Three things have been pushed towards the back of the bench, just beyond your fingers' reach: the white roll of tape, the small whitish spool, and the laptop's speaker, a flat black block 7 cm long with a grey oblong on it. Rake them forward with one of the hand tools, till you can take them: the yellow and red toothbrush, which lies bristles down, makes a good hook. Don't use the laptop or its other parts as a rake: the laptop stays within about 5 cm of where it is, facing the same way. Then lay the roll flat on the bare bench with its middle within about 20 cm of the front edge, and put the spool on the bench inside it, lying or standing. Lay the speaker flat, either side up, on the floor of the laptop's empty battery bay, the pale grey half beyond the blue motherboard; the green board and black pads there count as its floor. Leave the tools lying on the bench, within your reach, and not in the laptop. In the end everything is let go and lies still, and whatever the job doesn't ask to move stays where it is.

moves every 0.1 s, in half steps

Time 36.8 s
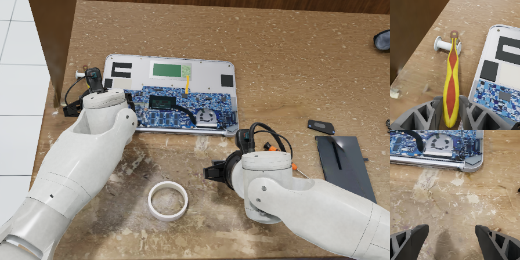C556 R540699357492581559599500513049e612638280 L460707402474567570594500534014e448666286

R542502524504510500500 L498500476
R544500524502510500508e507500485 L500498478
R555500529504514502507 L497498468e501520472
R570502536504516500500 L499502462e501522466
R544502522502510498500 L500500476
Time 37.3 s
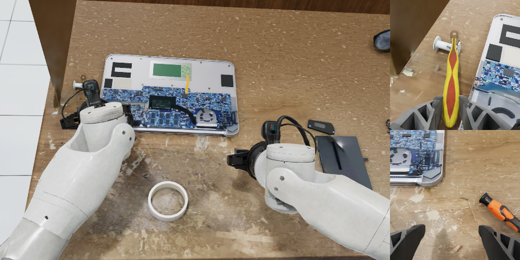C556 R555700365499578562600500502056e615635276 L460707394475567570594500534014e447671278

R544500524504512498508 L500498478
R555500533504514500508 L495498470
R570502538504516500505 L499502464
R546500524504510500500 L498498476
R544500524504510500508 L498500482
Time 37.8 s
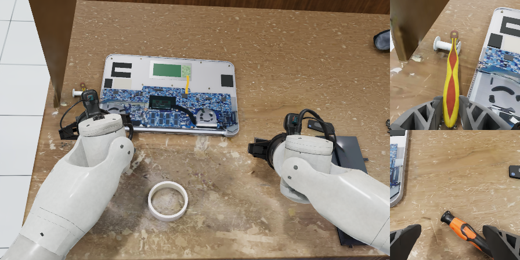C556 R566700371505577564600500492064e616634275 L461707388475567570594500534014e446673273

R555502531504514500507 L496498480
R570500536504516498500 L498502476
R544498524504510500500 L497500484
R545496526504512500508 L497500484
R555498533504514500508 L496500482
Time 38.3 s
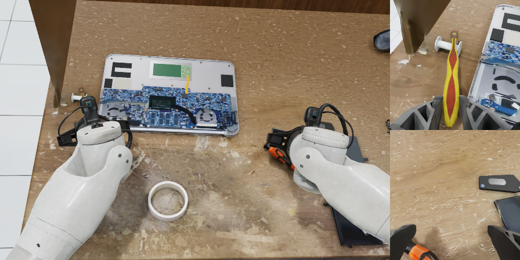C556 R580701379513575565598500480076e616634275 L461707383475567570594500534014e446675269

R566498538506516499505 L498500478
R542498524504510500500e496512500 L497500486
R542504524502508498500e494514501 L497500488
R553512529502508500500 L497500484
R563514530502510500500 L498500482
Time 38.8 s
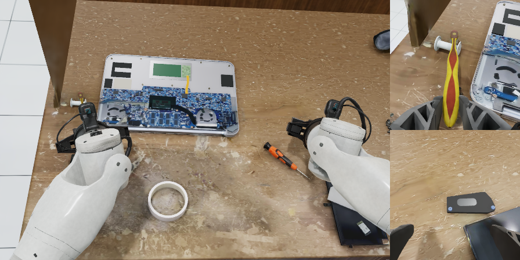C556 R594703386520572566596500471079e615636276 L461707380475567570594500534014e445676266

R553512527 L498500482
R540514524 L497500484
R523508512 L497478492502498502490
R508502501 L498456502
L510468477506506501490
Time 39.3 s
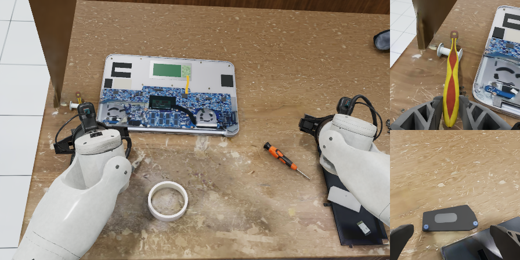C556 R601705390521572566595500469079e614637277 L461702377474565571594501534014e445677263

L517488446508512501490
L519504442504512502490
L519500446506512501490
L520504438506514501490
L522510436504514502490
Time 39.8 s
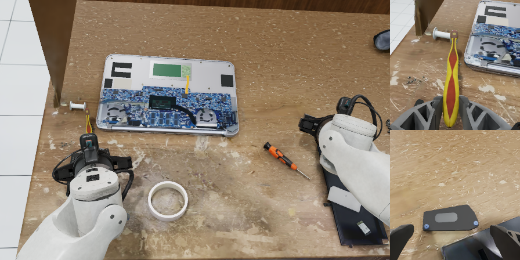C556 R601705390521572566595500469079e614637277 L466703362481561577597501523014e437678250

L522506438506514499490
L521506440506512499490
L517506446504510502490
L513504465504508500490
L506514479
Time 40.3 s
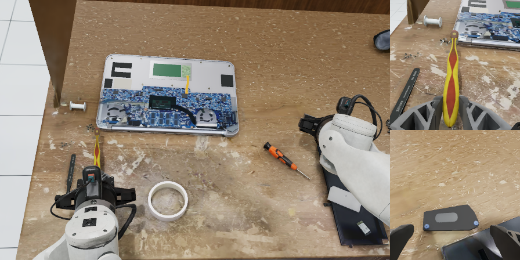C556 R601705390521572566595500469079e614637277 L470705350488557581599500515014e429676239

L503522486502502502490
L503526488502502502490
L501524490
L497516492
L498514496
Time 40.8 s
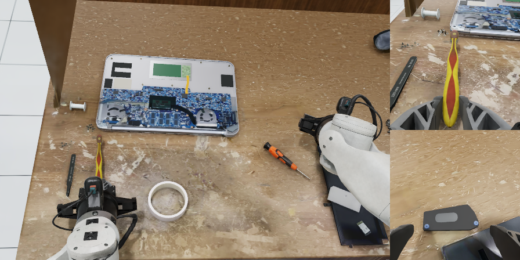C556 R601705390521572566595500469079e614637277 L471709348489556582599500514014e428675237

L498516498500502502490
L498516498
L498516498e505502491
L498512498e507502491
L498508496
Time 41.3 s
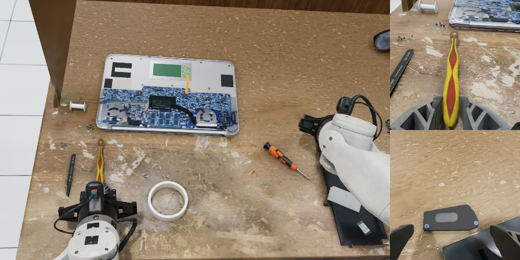C556 R601705390521572566595500469079e613637278 L471713348489556582599501513014e428675236

hold
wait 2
R503510516498496500500 L498500500500500500520
R509520529496492500500 L498500500502500500520
R513528533496494500500 L498500500500500500514
R515530531496496500500
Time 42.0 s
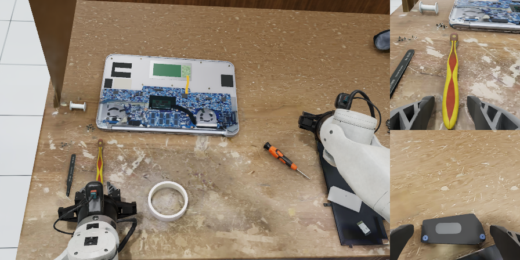C556 R601709395517574565597500475079e611639281 L471713348489555583599500513032e428675236

R510528519 L500476498
R509524507 L500448496
R502514502 L494436519
R502506502 L485442537500504498500
L485458532
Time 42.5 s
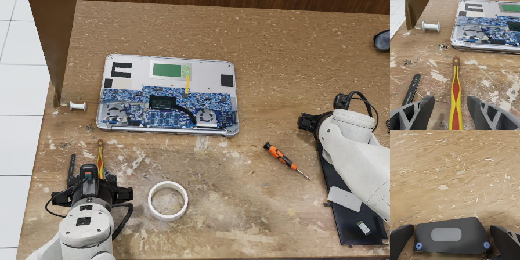C556 R602713397517574565597500475079e609640283 L469702352490556582599500511032e428676239

R502502500500500500474 L482480540500504500509
R502502500500500500474 L475496555498506500509
R502502500500500500486 L465496561498504502500
R502502500500500500486 L469500559496506500505
R502502500500500500486 L468500563498506500505
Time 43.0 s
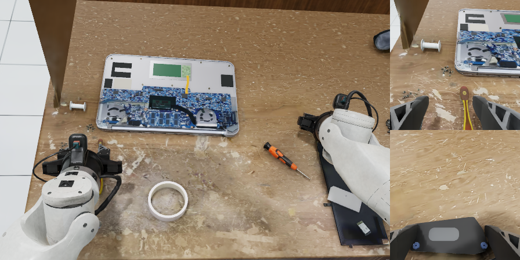C556 R602713397516574565597500475068e609640283 L463700366496558582600500506044e425674249

L465500559498506502500
L469502557496506500506
L465500561496506500506
L467498559
L470506549498502502500
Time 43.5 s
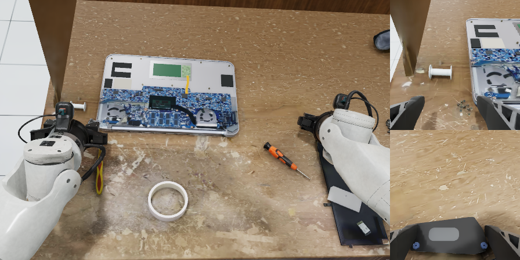C556 R602713397516574565597500475068e609640283 L456700381500559581600500500051e422671260

L478512540
L481512532
L484508526
L488508521498502500500
L493504513
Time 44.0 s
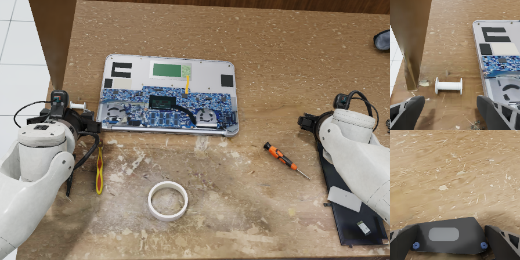C556 R602713397516574565597500475068e609640283 L452702388501560580600500499051e422668265

L493504511
L493506511
L491506513
L493506513
L493506511
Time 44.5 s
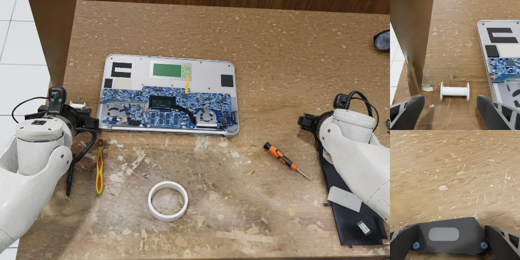C556 R602713397516574565597500475068e609640283 L450703391501560580600500499051e422668267

L497504506
hold
hold
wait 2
R498478500 L503508516
R496456500 L507518532500504500500
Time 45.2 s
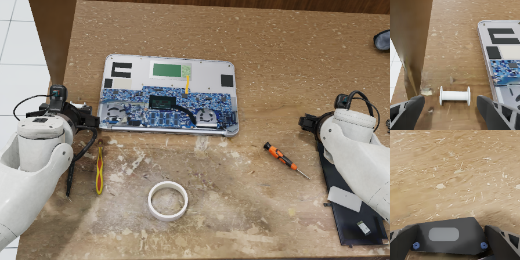C556 R603712396517575564597500475068e609640283 L451705394501560580600500498051e422667269

R475438508 L505524532
R457432518502496500490 L498526526
R455442518502494502490 L500522520
R446466521502492502490 L499518510
R434486522502492502490 L498516504
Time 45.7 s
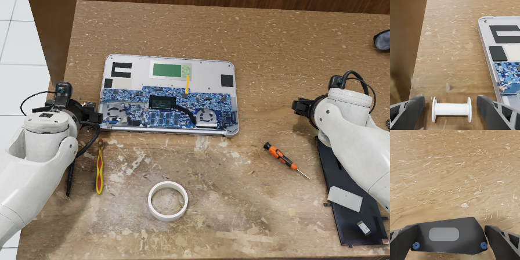C556 R593701400515575565598500478068e608638286 L451710399502560580600500497051e425666274

R424492525502492502490 L500516502
R428494525502492500490 L498508502
R428494525500492500490
R432496522500492500490e464522525
R430494524502492500490e462522524 L500500500502502500464
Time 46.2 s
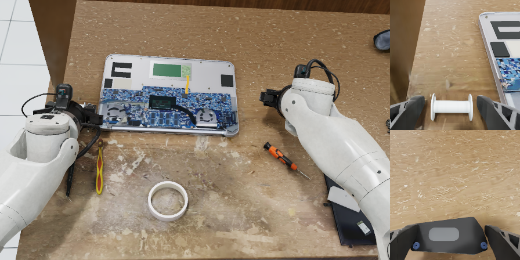C556 R577701405511575566599499485068e601642292 L451712400502560580600500498051e425666274

R430496522500492502490 L500500500502502500464
R432496522500492500490 L498502498500500500478
R432494524502492500490 L498502498498500500483
R430496522502492500490 L498502498498500500483
R432496522500492500490 L498502498500500500483
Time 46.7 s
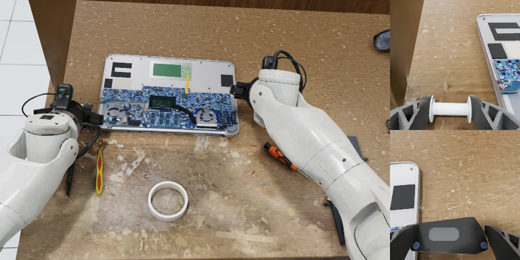C556 R559701410506574566600500491068e591645299 L452711400503560580600500496033e425666275

R430496524500492500490
R430494524502492502490 L498502498
R430494522500492502490 L498502498
R440494522500494500490e452506520 L498502498
R447494519502494500490e457504516
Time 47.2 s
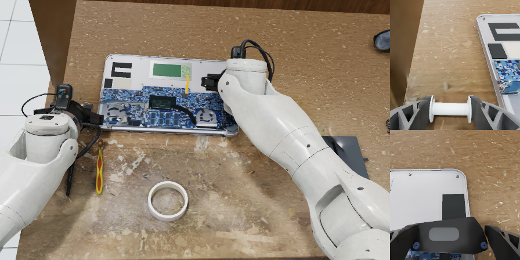C556 R542701416502575567600499498068e579646306 L452711400503560580600500496033e425666274

R457496514
R469494513500496500490
R471492513
R483494508
R484494505
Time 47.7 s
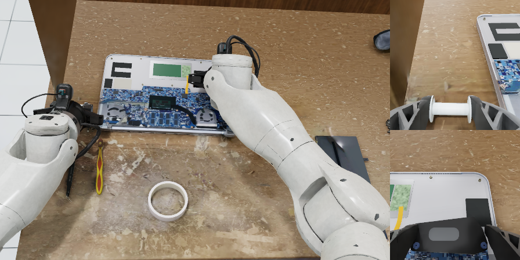C556 R534702418500575566600500500068e572645308 L452711400503559580600500496033e425666274

R485494507
R483494508502496502490
R483494508
R485494507
R483492508
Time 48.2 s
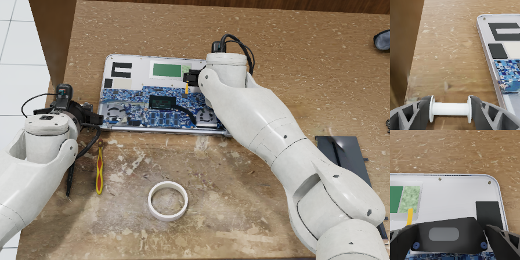C556 R531702419499575566600500502068e570645309 L452711400503559580600500496033e425666274

R490492505
R496492504
R496492502
R496492502
R496494502
R496494502
R496494502
R496494502
R496494502
R496494502
R498496502
R500496502
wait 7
R498510522 L503478492
R498522544 L507456483
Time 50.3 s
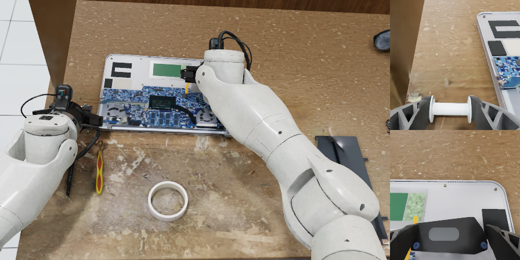C556 R529702423497574567600501503068e566643311 L452710398503561579600500497033e424666273

R504530540 L520442474500502500490
R509530527 L531442465500506500490
R508530519 L535448463500506500490
R507524511 L540466458498508500490
R506518503 L550484453496512498490
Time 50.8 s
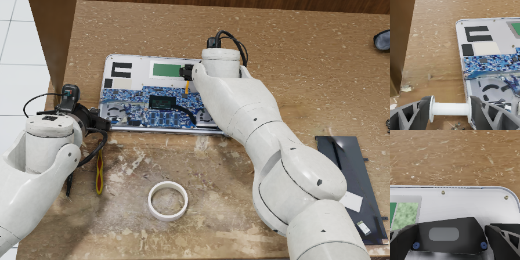C556 R529709429498574567600501502068e554639315 L460700387507563577600501491033e422668268

R504516502 L552492451494512499490
R502512500 L530490473498506500490
R504506500 L532490473498506500490e484492497
L544494456496510500490e482492496
L552490453496512500490
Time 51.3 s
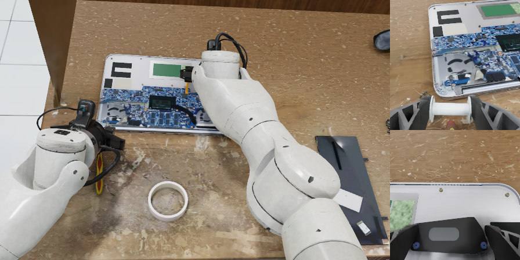C556 R529710429498574567600501502068e552638315 L469700376512568573599501483033e420668265

L533494471498508500490
L535494471498508500490
L544494458494510501490e488492505
L556494449494512501490e485488507
L528488475500506502490
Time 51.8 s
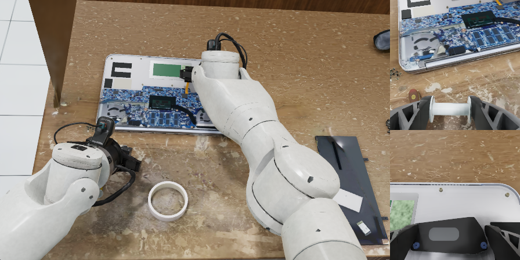C556 R529710429498574567600500502068e552638315 L479701365517572567597501475033e419667264

R500500500500500498516 L534490473498508500490
R500500500500500498516 L542494458494510501490e495494509
R502500500500500500511 L556494449494512501490e493492513
R498500498 L530490475498506502490
R496500498 L534492473498506500490
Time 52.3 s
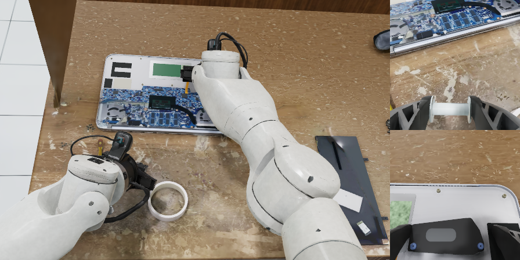C556 R530710429499574567600500502082e552638315 L488701356520576562595501468033e419667265

R496502498 L545494460496510500490e497492514
L555496447494514501490e496490520
L528490475498506502490
L528496477500504500490
L531500471e497490516
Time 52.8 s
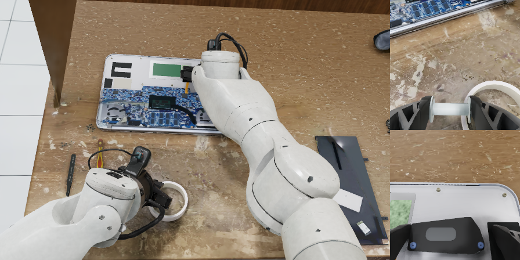C556 R530710429499574567600500502082e552638315 L496701347523578558593501462033e420666267

L533502467498504498490e494486521
L522498480
L521498484
L517496488e498490518
L513496493e492484523
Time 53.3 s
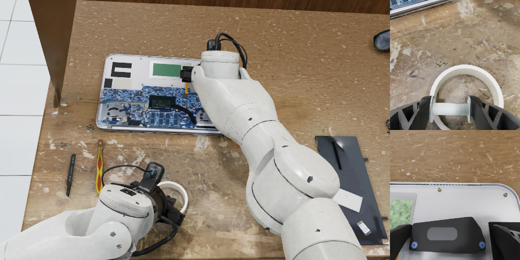C556 R530710429499574567600500502082e552638315 L503702340525579556592500460033e419665270

L508496497
L511500491
L511498493
L513498491
L511498491e499492514
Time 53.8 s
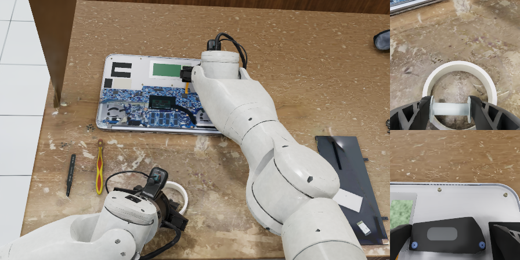C556 R530710429499574567600500502082e552638315 L505703337524579556592500460033e420664271

L508498495e497490514
L502494504
L502494504
L500494504
L500496504
L502494504
L502494504
L502494504
L502496504
L502496504
L500496502
L500496502
L502496502
R500478496 L509508515
R499454492 L517520529
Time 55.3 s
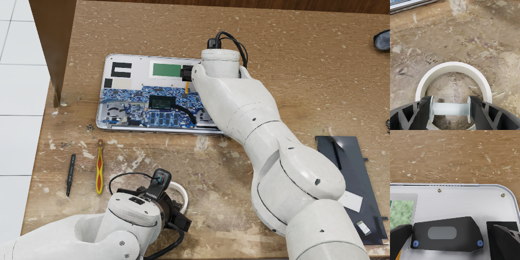C556 R530708428499574567600499501082e556639314 L507705339525579557592500460033e420664273

R498438482502498502500 L513530527
R497436470504496502500 L508530519
R500456476504496502500 L505522512
R503466466508494501500 L503512506
R513466449510496499500 L502510504
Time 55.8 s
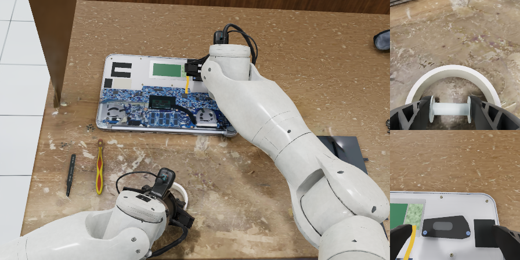C556 R532695421498571570600500504082e572643309 L508711342524579557592500460033e422664275

R513468449508496499500 L502510502
R504472457508494501500 L500506502
R507476463508496501500
R509482469e528516473
R504484476504498502500e518514478
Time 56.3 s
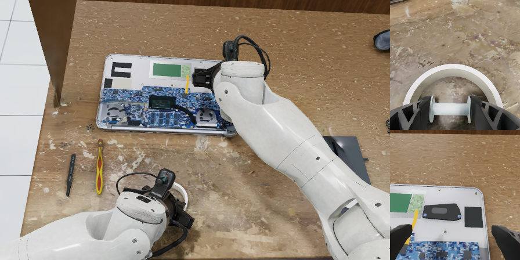C556 R534689411495567574600500506082e584647302 L508711342525579557592500460033e422664274

R504488482
R507494489
R503494492502500500500
R505494489504500500500
R505492488
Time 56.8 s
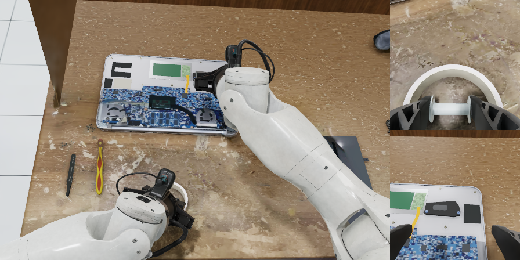C556 R535687408494565575600501507082e587648299 L508711342525578557592500460033e422664274

R505492488502498498500
R503490490502498500500
R503496494 L500500500500502502514e499494508
L500500500500502502511e499494508
L500498500500500500507
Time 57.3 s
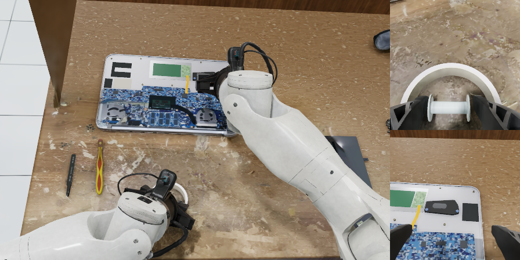C556 R536686406494565576600500508082e589649297 L509712342525579557591501459044e422664275

hold
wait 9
L500474498
L498450496
L488430495504498498500
L471424493506494497500
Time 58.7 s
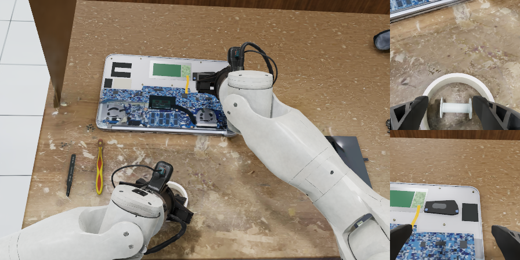C556 R536686406494565576600500508082e589649297 L506701341523578558593500462044e420662275

L455440494510490497509
L445458493514488495508
L439470492512488495500
L467480493508494497500
L469482495508494497507
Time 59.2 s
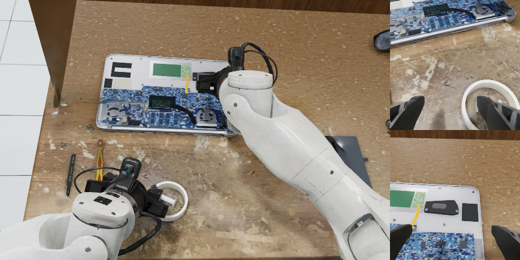C556 R536686406494565576600500508082e589649297 L493691340520571567596501471053e410658269

L461482493508490497507
L461482495508490497500
L473484494506494497500
L476488496506496499500
L488492497
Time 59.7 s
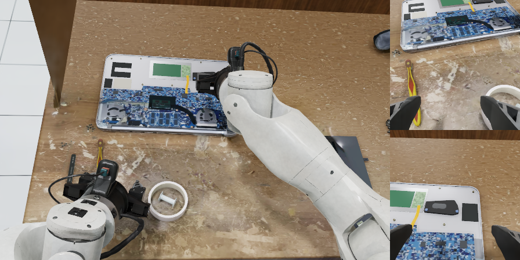C556 R536686406494565576600500508082e589649297 L484687339516567573598501478058e404655264

L490496497502498498500e497504484
L490494499e496504482
L488496497502498500500
L490496497
L490496497502498500500
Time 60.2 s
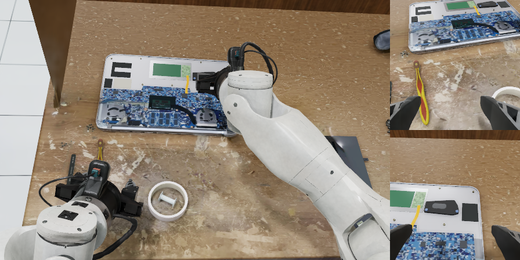C556 R536686406494565576600500508082e589649297 L481686339515565575598501480058e402655260

L488494499504496500500
L494496499
hold
hold
hold
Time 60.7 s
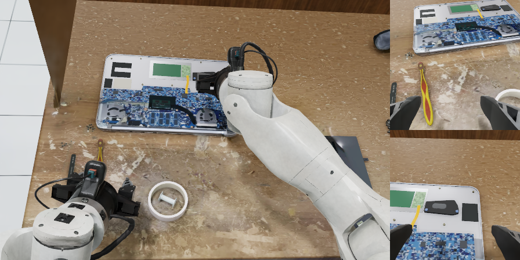C556 R536686406494565576600500508082e589649297 L480685339514564576598501482058e401654260

hold
hold
hold
hold
hold
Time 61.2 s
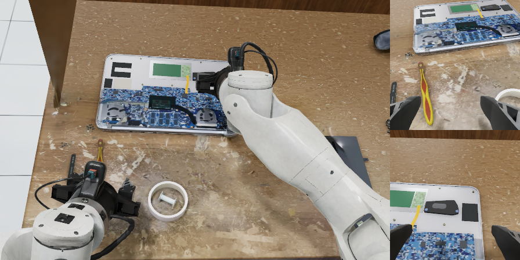C556 R536686406494565576600500508082e589649297 L480685339514564576598501482058e401654260

hold
hold
hold
hold
hold
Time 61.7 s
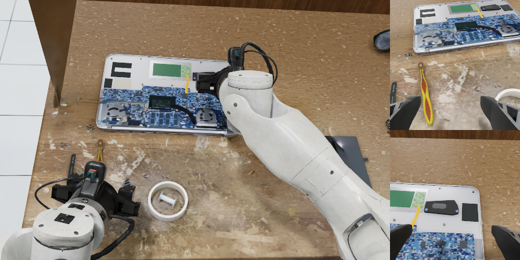C556 R536686406494565576600500508082e589649297 L480685339514564576598501482058e401654260

done
